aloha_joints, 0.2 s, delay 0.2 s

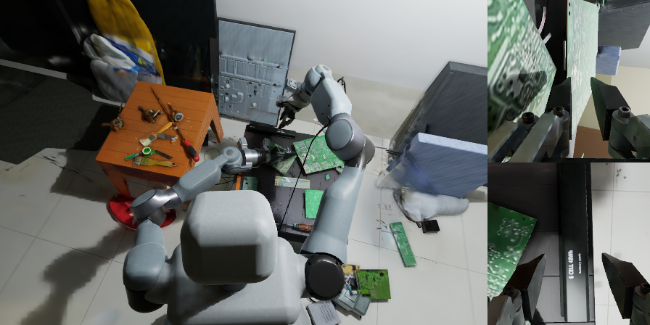R joints -136 -69 66 38 73 -10 -72, 684 -217 81, 8 34 -94, 97 -23 0, 50. L joints 12 -75 37 -76 -140 22 -17, 543 -264 45, 24 -93 -29, 7 -28 96, 17. Camera -111 -11 1100, 50 -3 -86, -4 -100 1
[0.208, -1.309, 0.639, -1.335, -2.442, 0.389, -0.298, 0.17, -2.371, -1.204, 1.157, 0.656, 1.275, -0.172, -1.260, 0.49]

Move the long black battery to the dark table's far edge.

[0.194, -1.142, 0.576, -1.553, -2.564, 0.390, -0.413, 0.40, -2.320, -1.189, 1.146, 0.654, 1.264, -0.175, -1.311, 0.50]
